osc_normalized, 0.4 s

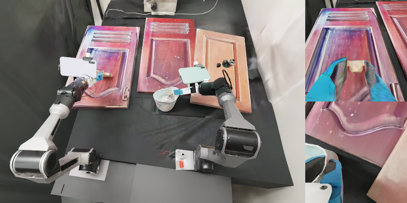R 329 -163 91, 46 42 -79, 34 -90 -28, 7. L 424 249 162, 82 -9 -56, -10 -99 1, 24. Camera -160 -35 883, 48 0 -88, -1 -100 -1

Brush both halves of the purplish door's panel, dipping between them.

[0.000, 0.000, 0.000, 0.000, 0.000, 0.000, 0.93, -0.089, 0.007, 0.001, 0.002, 0.008, 0.002, 1.00]
